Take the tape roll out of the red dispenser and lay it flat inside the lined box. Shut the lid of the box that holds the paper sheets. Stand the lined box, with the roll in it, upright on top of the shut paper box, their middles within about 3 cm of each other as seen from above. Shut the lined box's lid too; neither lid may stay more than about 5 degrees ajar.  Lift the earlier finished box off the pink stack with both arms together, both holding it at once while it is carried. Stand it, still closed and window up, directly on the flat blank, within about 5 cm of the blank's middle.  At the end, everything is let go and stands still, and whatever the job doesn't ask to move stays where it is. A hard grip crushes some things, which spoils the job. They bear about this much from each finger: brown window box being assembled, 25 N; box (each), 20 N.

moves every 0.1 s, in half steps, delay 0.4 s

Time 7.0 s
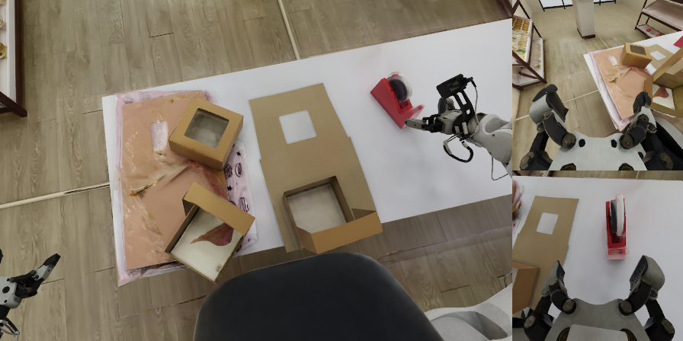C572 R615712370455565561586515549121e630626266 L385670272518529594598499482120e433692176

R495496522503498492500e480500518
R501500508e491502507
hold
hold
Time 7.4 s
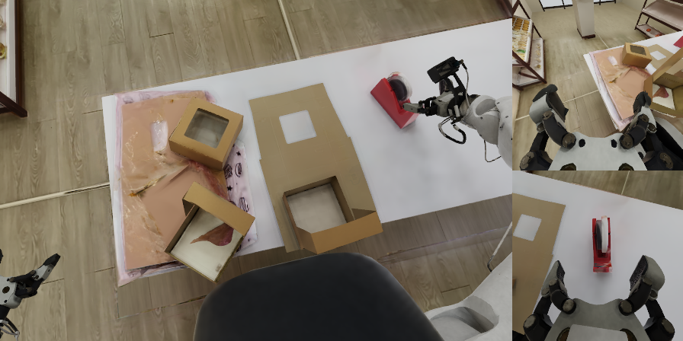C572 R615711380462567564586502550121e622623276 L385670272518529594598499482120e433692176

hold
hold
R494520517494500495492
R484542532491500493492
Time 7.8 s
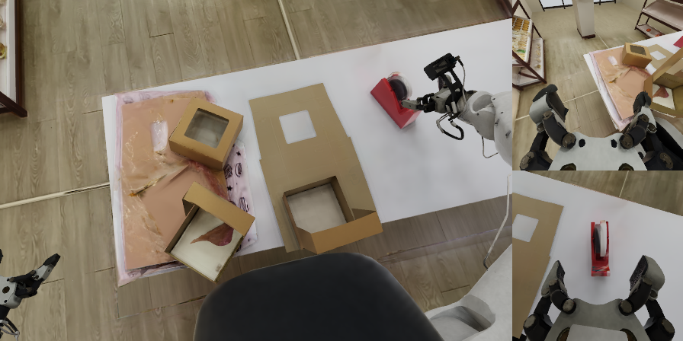C572 R615711381462567564586500551121e618625279 L385670272518529594598499482120e433692176

R474550537491498495484
R478550534494498495484
R485540526498500498484
R486532518498500500484
R495518509498500498484
R498508504500498498484
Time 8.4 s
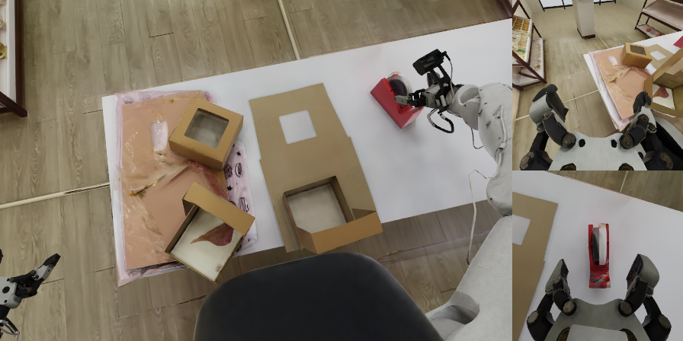C572 R611718389465571561586500550102e611632284 L385670272518529594598499482120e433692176

R500500500500500500484
R498500500500500500484
R498498500500500500484
R500498500500500500484
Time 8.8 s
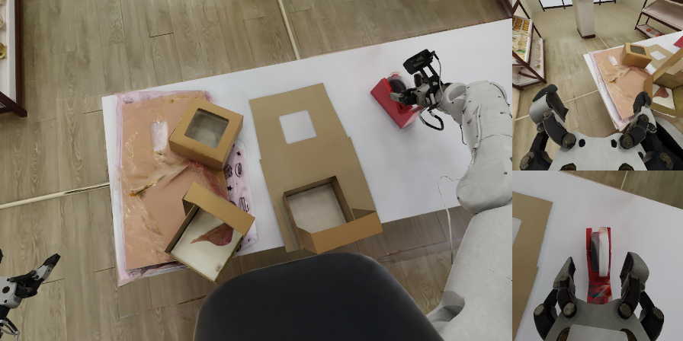C572 R610723391465572560586499551080e607640287 L385670272518529594598499482120e433692176

R500500500500500502484
R500500500500500500484
R500502500500500500484
R498500500500500500484
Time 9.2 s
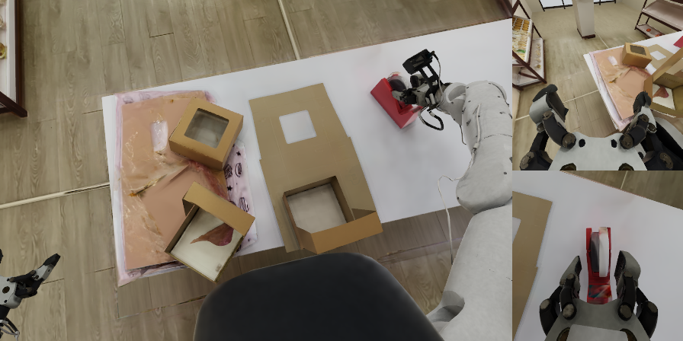C572 R610722391465572560586499551057e607640287 L385670272518529594598499482120e433692176

R500500500500500500484
R500500500500500500484
R500500500500500500484
R500500500500500500484
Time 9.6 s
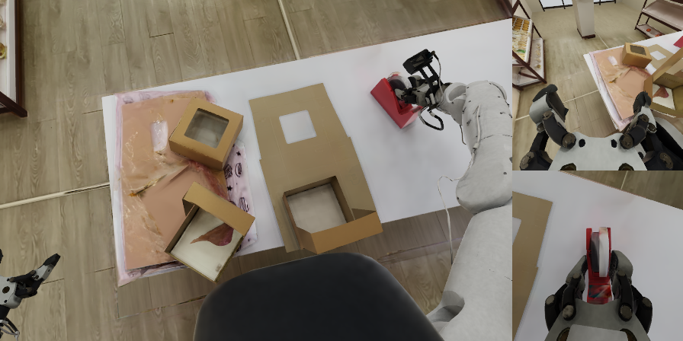C572 R610723391465572560586499551034e607640287 L385670272518529594598499482120e433692176

R500500500500500500492
R500500500500500500492
R500482500500500500492
R500464500
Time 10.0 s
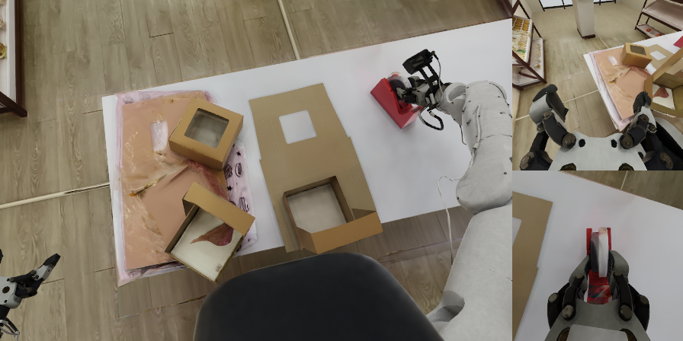C572 R610722391465572560586499551027e607639287 L385670272518529594598499482120e433692176

R502440502
R500428502
R500422502
R498422504
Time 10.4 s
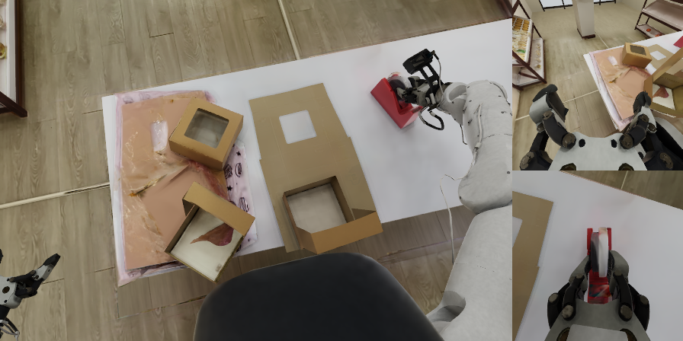C572 R610720391465572560586499551027e608636286 L385670272518529594598499482120e433692176

R500452504
R500482502
hold
hold
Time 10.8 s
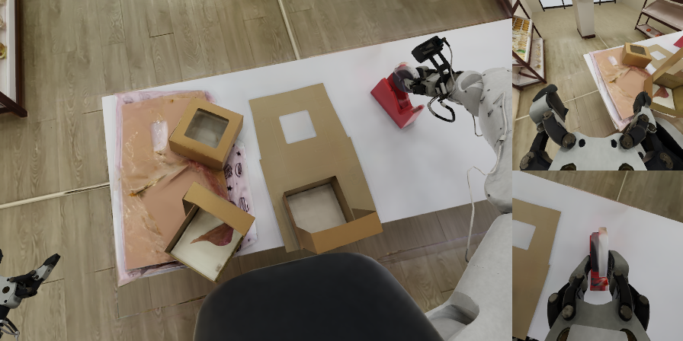C572 R610706391465572560586500551027e611627284 L385670272518529594598499482120e433692176

hold
hold
R489492487 L529498511494504503492
R477484473 L556496521487508507492
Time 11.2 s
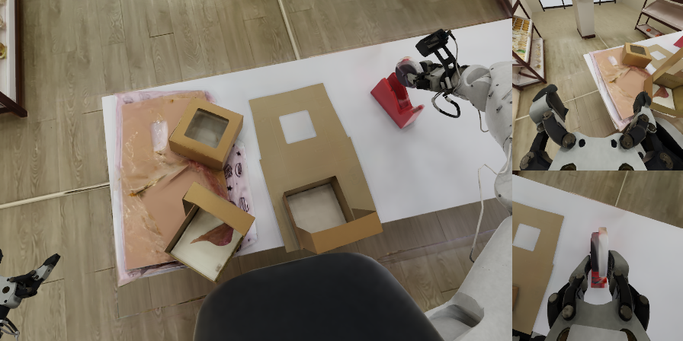C572 R610704391465572560586500551027e613622283 L385670272518529594598499482120e432692176

R467476468 L571492526485512508491e472478465
R476482481 L545496515489508505495e469472454
R473490475494500503490 L549502514487510507485
R466494462488500503490 L558502519485510508487
R457492455487498505490 L574492525485512510492e450466476
R473492473494498503490 L547494515491508505500e455462469
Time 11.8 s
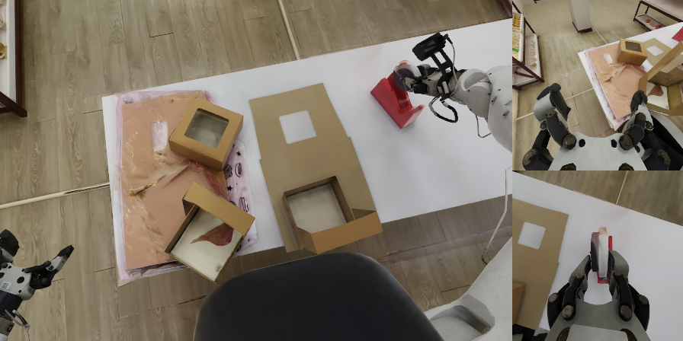C572 R605701386465572560586499551027e616616279 L395669277521537590597501477110e429690173

R473498471490500503490 L547502513487510507487
R466502460485502504490 L558502519483508506492
R455500451483500504490 L573492527485512508492
R473498471490498503490 L547494515491510507500e446456494
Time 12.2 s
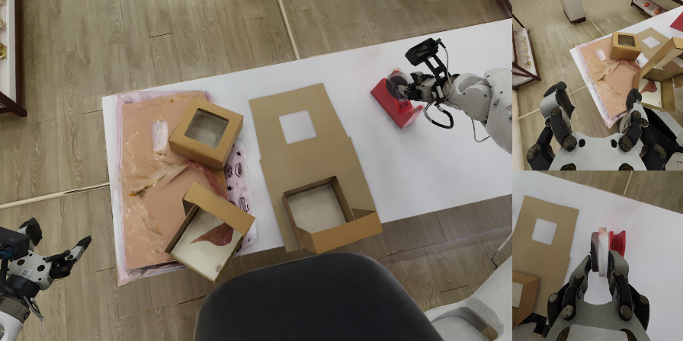C572 R599701378464576554586505551027e618611275 L406668280524546586596504471097e421685169

R471498472490498503490 L545494515491508507492e436444495
R464500460486500502490 L558502519485508508487
R453500450483498504490 L574496523483514508490
R471498471492498503490 L545496513491510505495
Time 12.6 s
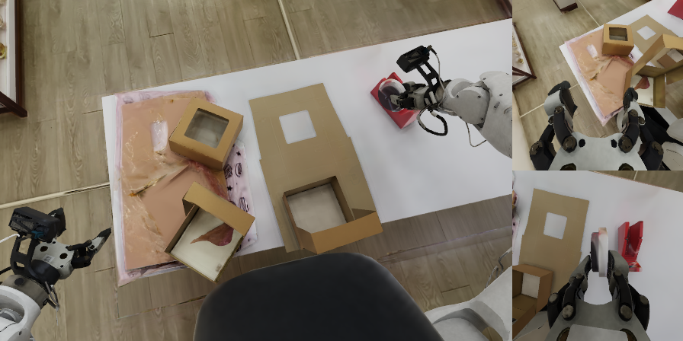C572 R593701371462580546586511550027e619608273 L416667285527554580594504465085e411678170

R473500471490500503490 L545494515491508507487e444436528
R466502460486500502490 L560496521485508508492e424404546
R455500451483498504490 L570496524484514512492
R471498472490500503490 L541496515491510507500
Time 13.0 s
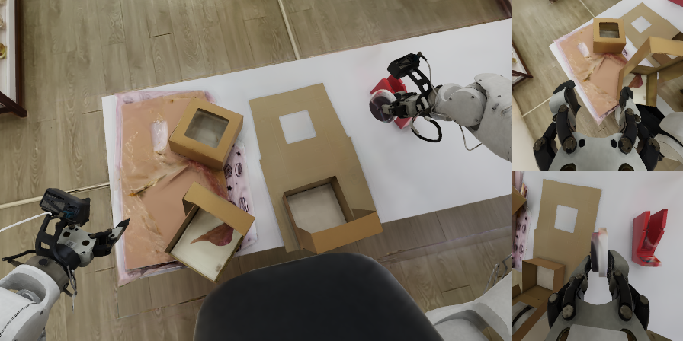C572 R587702363461583539585518549027e620606271 L427667288529563572591505460073e398666175

R473500473490500501490 L536494516491506507486
R464502460486500502490 L554494522487508507487
R454500448483498504490 L564490525485512510492e493490616
R473500471490498503490 L542488519493508505500e499496576
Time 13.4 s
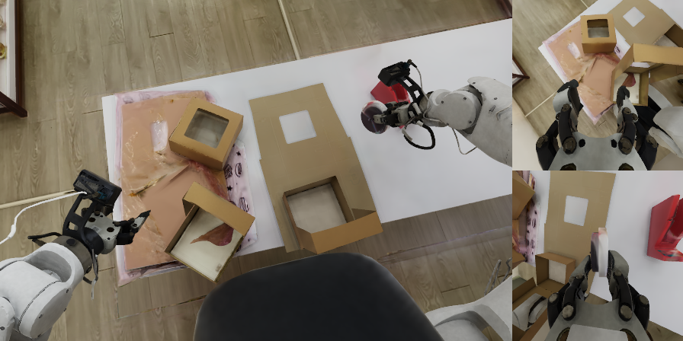C572 R580702355459586530585524546027e620604270 L438667292530570564588505453062e388653186

R473500471490498503490 L546486521493508505488
R464502460486500502490 L556494523487508507492
R453500450484498502490 L575488529485512504492e528498620
R469496472492498503490 L546490519492508503500e511474566
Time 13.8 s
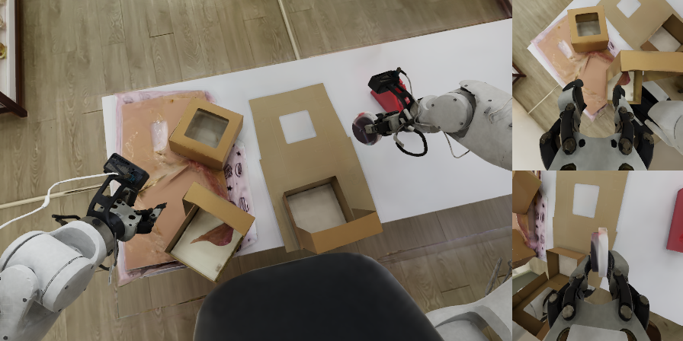C572 R574703347458588522585530544027e619602270 L449666296530577556585504448049e386649202

R471498472492500503490 L542490519493506507486
R462500459486500502490 L554494522487508509487
R454500448481498504490 L571490526485512506492
R471498471490498503490 L538492518491506505500
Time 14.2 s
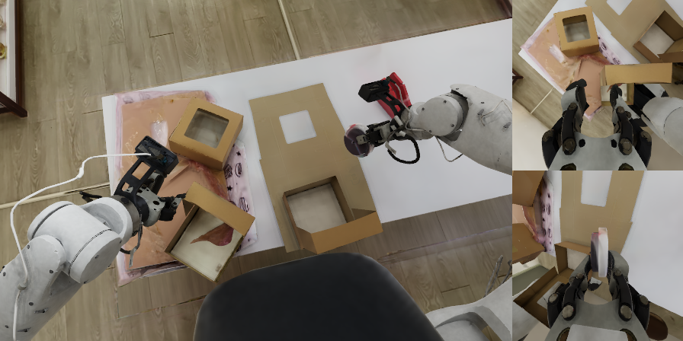C572 R568703339457589514584535541027e618601270 L459665300530583547582502443038e390648221

R471502471490498503490 L538494518491506507488
R462502459486500502490 L556498521485508508492e535438562
R454502448483498504490 L567494526485510508492
R471500469490498503490 L536494520493506505500
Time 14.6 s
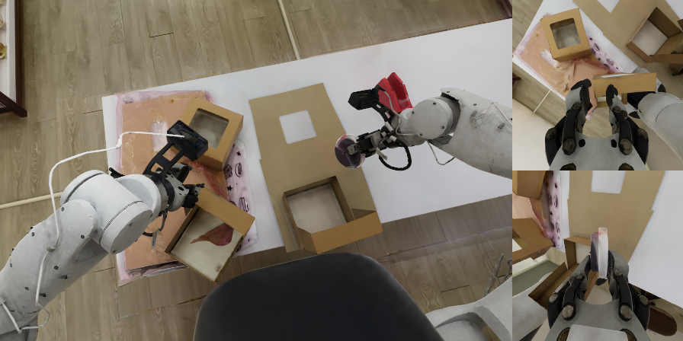C572 R561703332455589505584540537027e617600270 L470664304529588538579501439026e396640235

R472502467490498503490 L536510518489508507491e534460538
R461502455486500502490 L550524520483510510493e553456550
R454504448481498504490 L558526525483512512500
R455506451484498502490 L538544517483510510495
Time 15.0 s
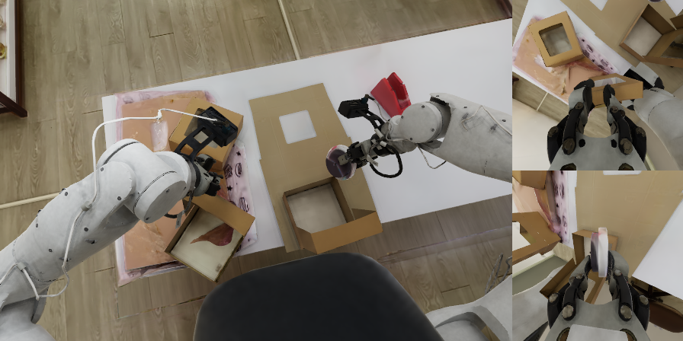C572 R555704324453588497583545533027e616599271 L480663307527592529575499434014e403631246

R458510449488498503490 L523562509483508508500e537492526
R457508451490498503490 L516566504485508506500e530490520
R473506469492500501490 L507542505491504505500
R478508477 L502534502493504505500
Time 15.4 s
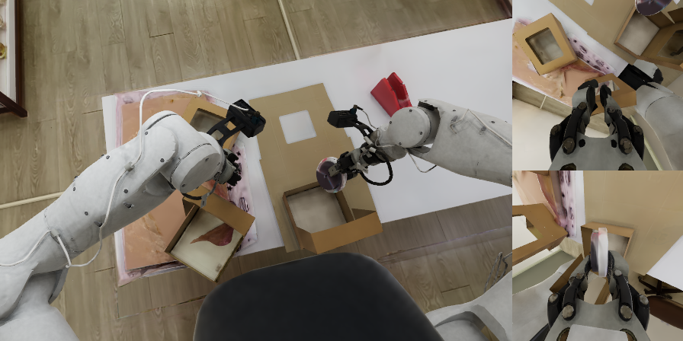C572 R547704315452587488582550527027e614599273 L490669311522596516570495429000e412626254

R478510477 L500536502494504503500
R477510475 L500538500494502503500e509480505
R482508480 L500530500496502502500e508470503
R486508484 L494520503497502506500
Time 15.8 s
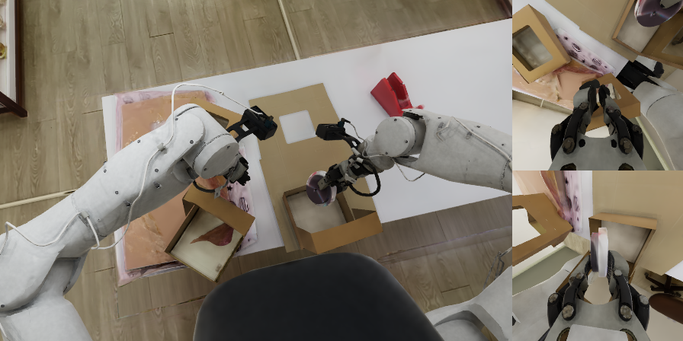C572 R542706308451585483582552524027e613599274 L493679312520598507567492426000e417625258

R487506486 L496518502
R489504489 L500516500498502502500
R489502491 L500516500e508472501
R489504491 L502516500498502502500e510464503
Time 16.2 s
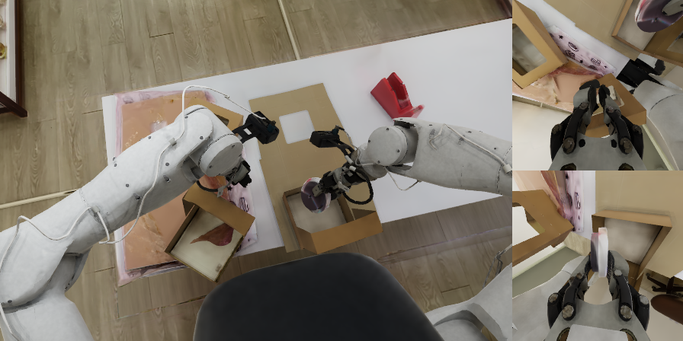C572 R539708304451585483582552525027e612599275 L493686312518598503566490425000e419623258

R489504491 L494512503
R491504491 L498510502
R494500495 L498506500
R496500498 Le504486500
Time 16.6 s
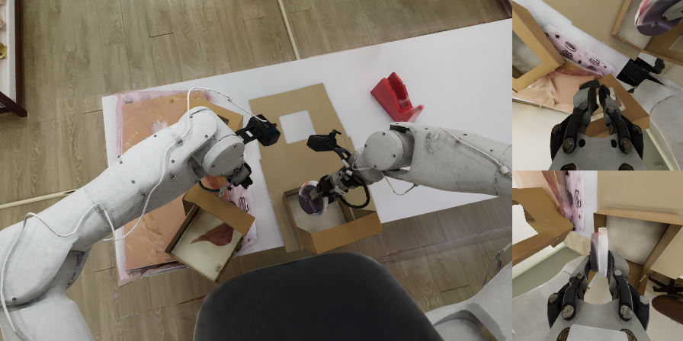C572 R537709302451585483582552525027e611600275 L493689311518598501565489425000e420621259

Le504486500
hold
hold
hold
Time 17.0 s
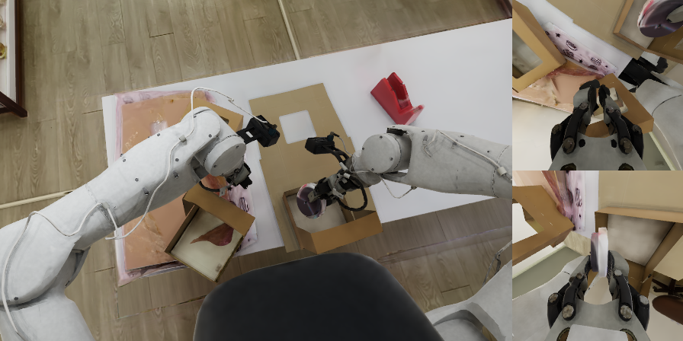C572 R536709302451585483582552525027e611600276 L493690311517598501565489425000e421619259

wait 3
R500528496498500502490 L488490483
R501558490 L478482463498500500500
R505552491 L479484469
R503552488 L482482468e476468479
R503564492 L475480459e471460472
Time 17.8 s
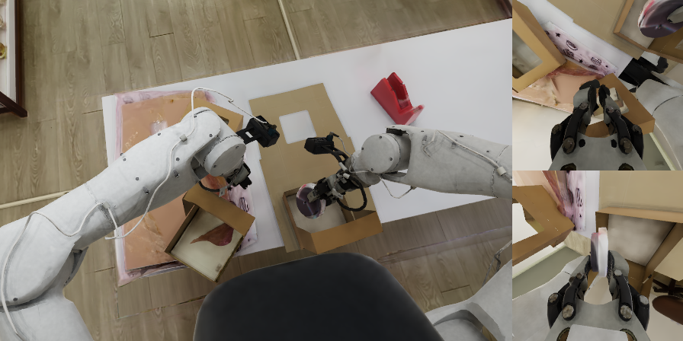C572 R535711301450585483581553525027e611601277 L492690310517599501565490424000e420617258

R505548491 L475486473
R502530496 L477494469500500504500
R500526504 L475496457499500506500
R506526501503500494514 L466498446499500508500
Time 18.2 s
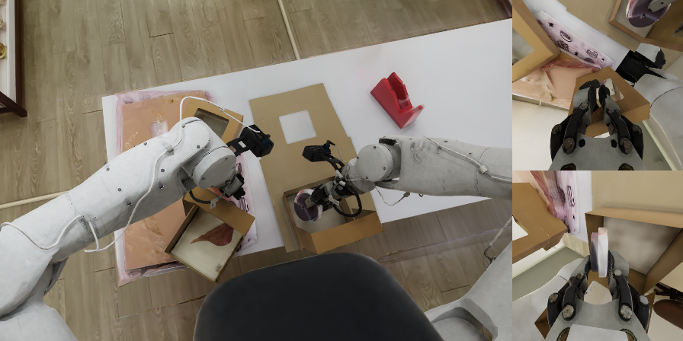C572 R536723299450585482581553524027e609606281 L488686302517598500565489425000e415613254

R510520501503500488510 L464500442499500508500e472472467
R510516501504498486518 L461510439499500508500e472472465
R510514501504498486511 L459516441499500510500
R506508501503500492507 L474512461499500506500
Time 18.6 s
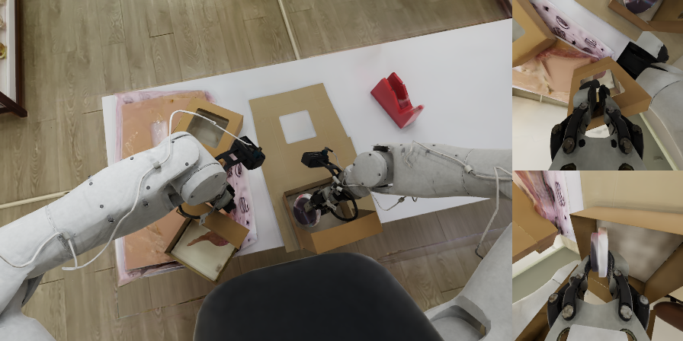C572 R537729299451586483582552524029e606609283 L483685294514599500565491425000e409609249

R504508500503500492512 L476518463500500504500
R508512501503500488511 L469530456499500506500
R504510500503500492507 L476524463e488490483
R504510500503500492512 L480530465499500506500e491492487
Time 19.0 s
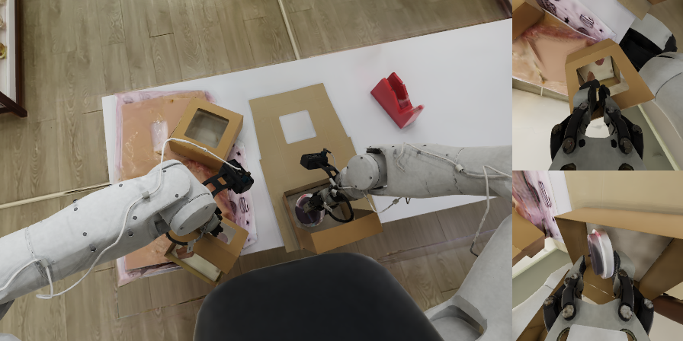C572 R538731299459590485586544526047e603609285 L476687284509600499565493424000e404606243

R508512501503500488511 L470540462501500508500
R504508498501498492507 L478532467
R506508501501498492512 L481536470498500504500
R510512503503500488511 L477550469499498506500
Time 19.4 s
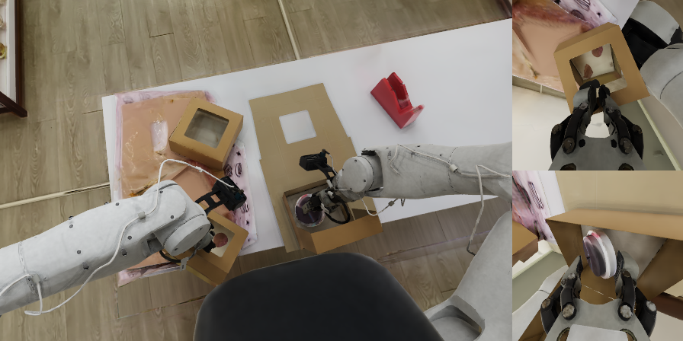C572 R540733300465593487589537526061e601608286 L471693277505600499565496424000e401606240

R506510503503500492507 L483540470497498506500
R504510500503500492512 L486496478497490492500
R508514501503500488511 L484462482499482478500
R515480506506500487484 L482460486501480474500
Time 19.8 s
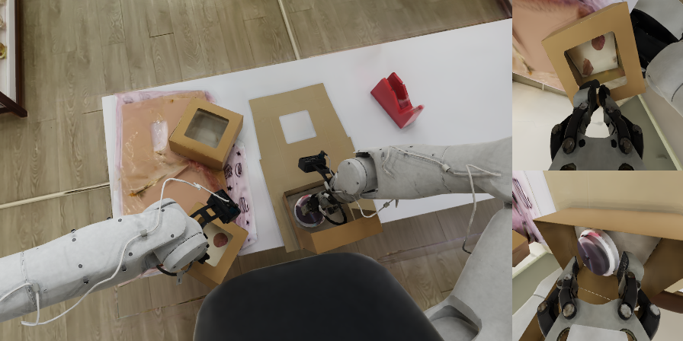C572 R541735300472595489591530527078e598608287 L467701271501600499565499424000e398607237

R523448511506500485484 L483470486503480476500
R522442515505500489485 L487478488500484482500
R534450520505498491484 L487480486500486482500
R552454524503500488484 L485482486500484480500
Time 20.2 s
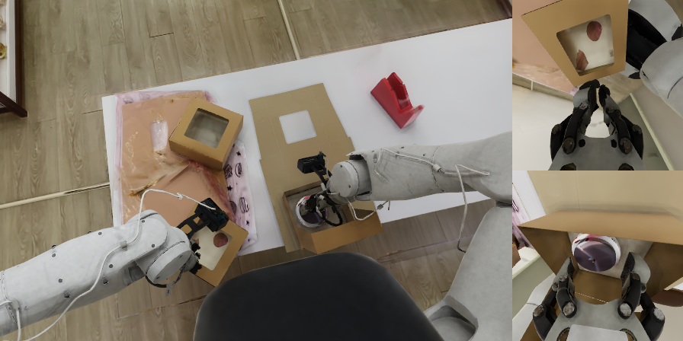C572 R543736300479597491593523528082e596606287 L463698266512599498572490431000e392610228

R549460528503502490488 L487484486500484482500
R549460528505502491484 L485486486500484484500
R553458528505500489484 L486486484500482482500
R547460526503500490488 L485488486500484482500
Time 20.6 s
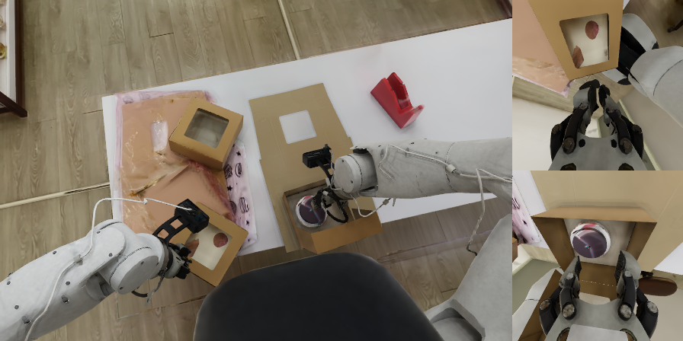C572 R550725304487599494595514529056e597598283 L460694263526597500577479439000e386613213

R526478515502500496495 L484486484501482478500
R511492509 L480484480499478474500
R504500502 L476482477499476474500
L476482477499476474500
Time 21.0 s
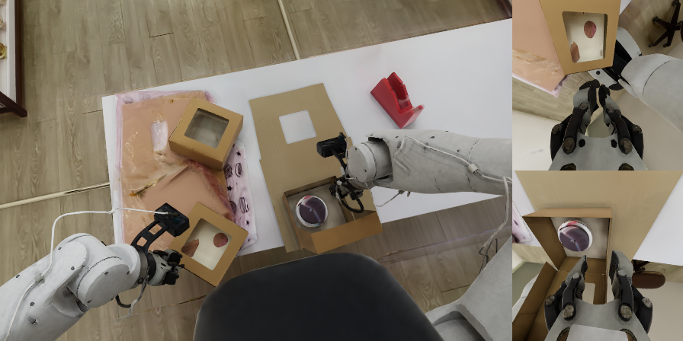C572 R559718308494600495595507529038e598592279 L457691261537593503580470448000e383619197

L476480477499476472500
L476478477499476472500
L473472475499476474500
L471470476499476476500e541514420
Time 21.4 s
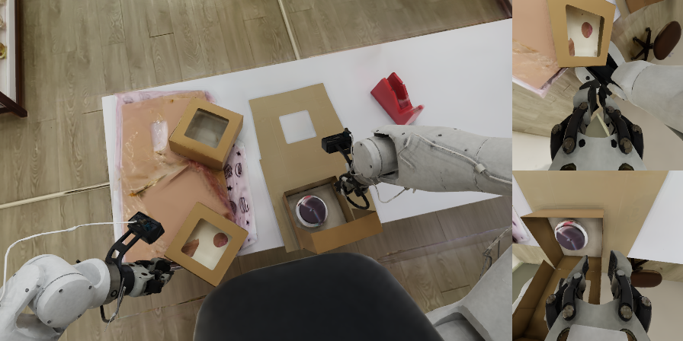C572 R560717309494600497595507530036e599591277 L453687256553584510580455460000e385626179

L479480490500484484500e528500451
L481484490499490492500
L485480488499492492500
L485480492501490492500
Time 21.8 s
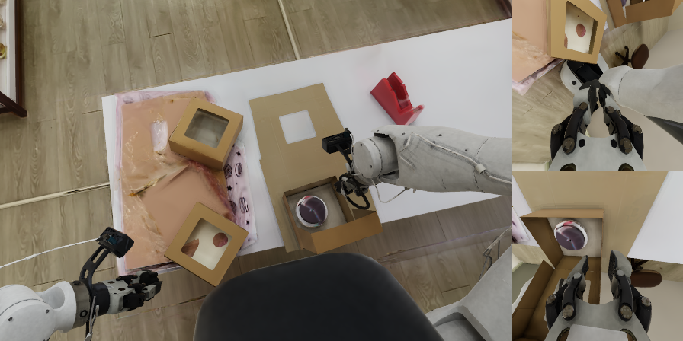C572 R560717309494600496595507530036e599591277 L449681251566572519574439473000e391632162

L487482494501492494500
L489484495500494496500e510490483
L490488497500496496500e508486487
L491492495500496496500
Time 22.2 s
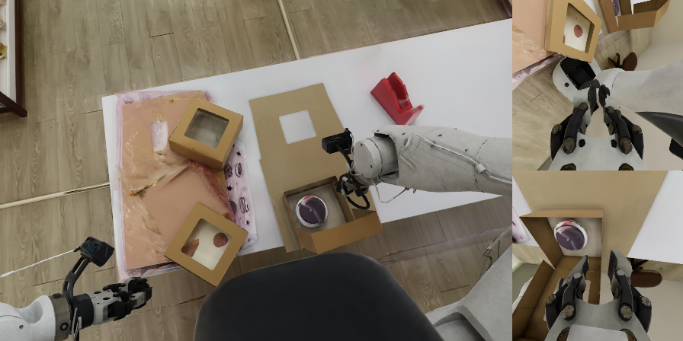C572 R560717309494600496595507530036e599591277 L446678249570568522572434478000e395633155

L491490495500496496500
L491488495500494496500
L492492497
L496496500e500486498
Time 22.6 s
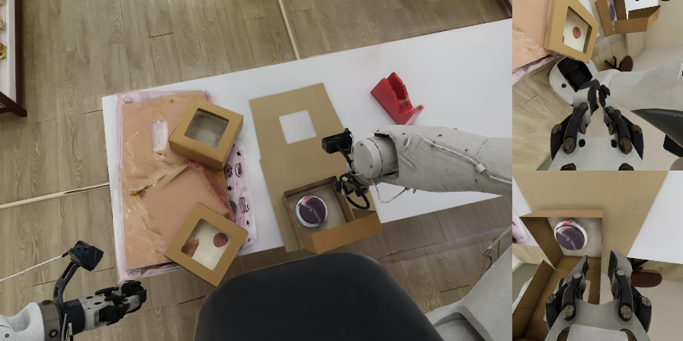C572 R560717309494600496595507530036e599591277 L444675248571566525570431479000e397632152

Le498484502
hold
hold
hold
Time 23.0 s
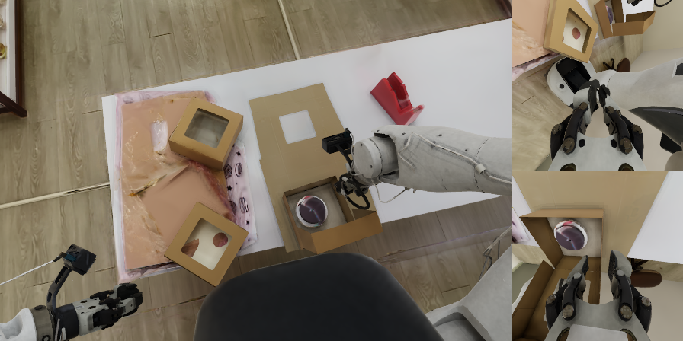C572 R560717309494600496595507530036e599591277 L443673247572564527569430481000e399632150

hold
hold
R502530500500502498500
R502560500
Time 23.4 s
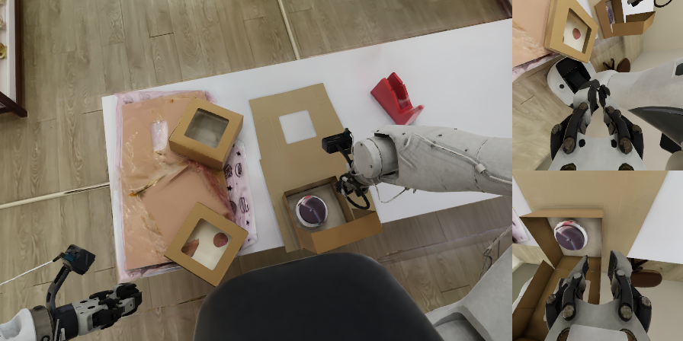C572 R560717309494600496595507530036e599592278 L443674247572564526569430481000e399631150

R503546494
R501542494498500500490
R498552502500500500490
R498554496498500500486
R496540496498500500491
R496520500500500500482
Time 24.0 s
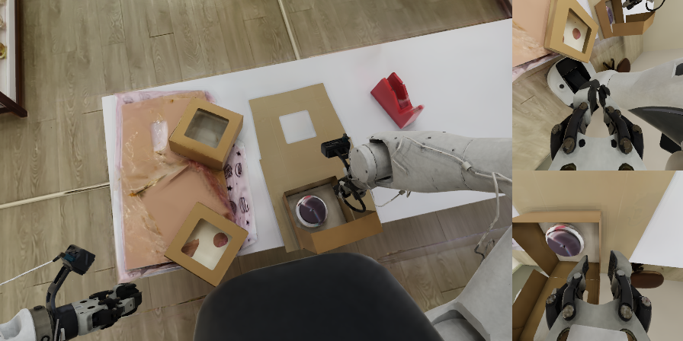C572 R561726310495600497596506528033e597597282 L443674247572564527569430481000e399631150

R496506500500500500486
R498500502500500500493
R498500500
hold
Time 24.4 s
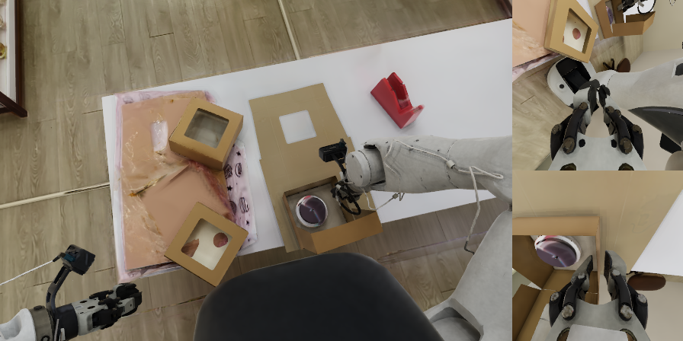C572 R561734309495600496596506528013e596602285 L443674247572564527569430481000e399631150

hold
R498486500
R498474500
R498452502
R500438500
R502458502
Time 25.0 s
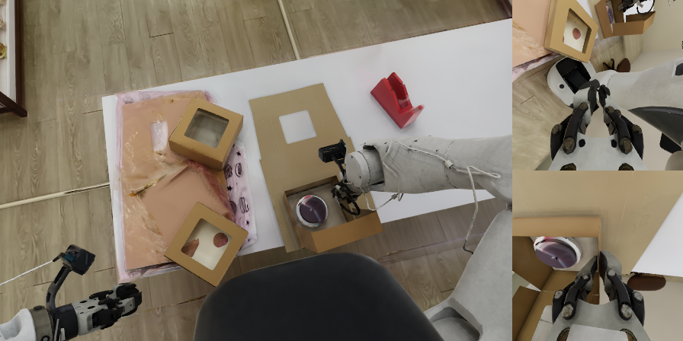C572 R561734309495600496596506528004e596601285 L443674247572564527569430481000e399631150

R502484502
R502500496
hold
hold
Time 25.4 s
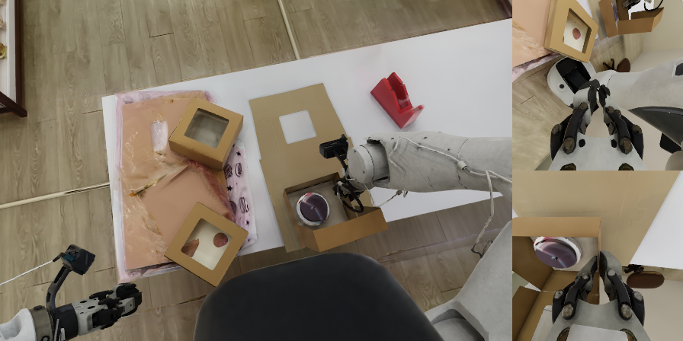C572 R560724310495600497596506528004e597596282 L443674247572564527569430481000e399631150

hold
hold
hold
R469472486500510502500
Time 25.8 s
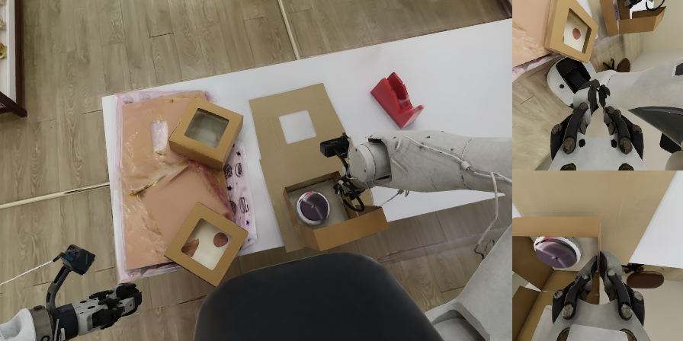C572 R561724309495600497596506528004e598594280 L443674247572564527569430481000e399631150

R437446473502520502500
R411430470504520504500
R411428468502518504500
R411432466502520504500
R411438468504522504500
R417454468504520502500
R427466471504516502500
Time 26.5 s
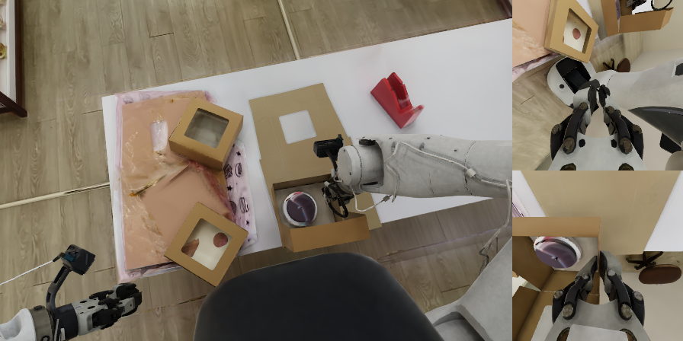C572 R547713302494600497599506511004e597590278 L443674247572564527569430481000e399631150

R433474472502516502500e448472494
R433484470500516502500e434470494
R432488476504516502500
R431490474504518502500
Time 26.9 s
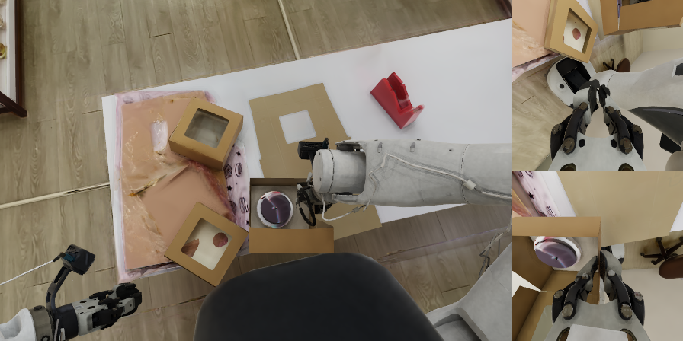C572 R531703296492600500600508494004e591586276 L443674247572564527569430481000e399631150

R431496472502520502500
R429500472502520502500e421484489
R431502474502518502500e421486487
R430502476504518502500
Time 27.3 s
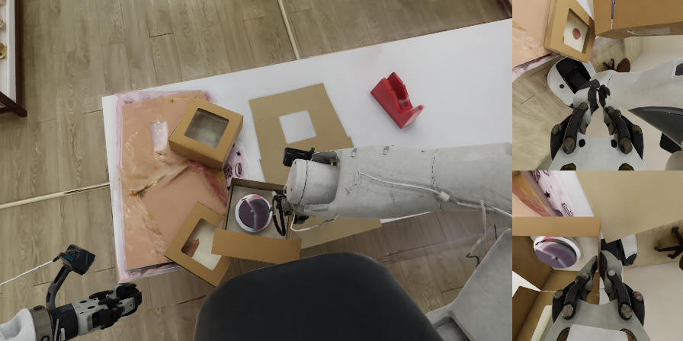C572 R518700290491600501597510479004e580582276 L443674247572564527569430481000e399631150

R429502474504520502500
R431502470502518502500
R433512472502516502500
R433522474502516502500
